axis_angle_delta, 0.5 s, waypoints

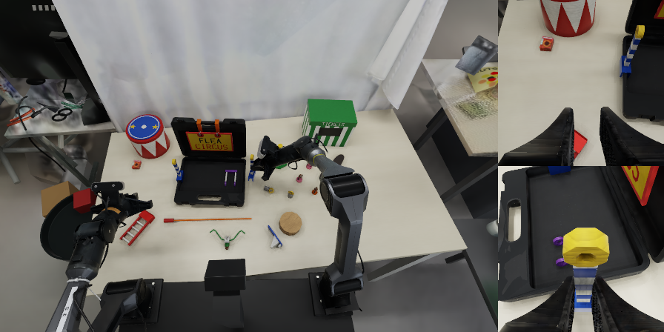R 424 -81 119, 14 73 -67, 96 -27 -9, 13. L 260 313 222, 74 4 -68, 6 -100 0, 21. Camera -112 -33 950, 54 -3 -84, -5 -100 0

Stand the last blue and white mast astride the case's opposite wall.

right position: -0.4 3.0 1.0; rotation: 0.10 -0.56 0.82 12.5; gripper: 0.0
left position: 0.0 0.0 0.0; gripper: 2.2
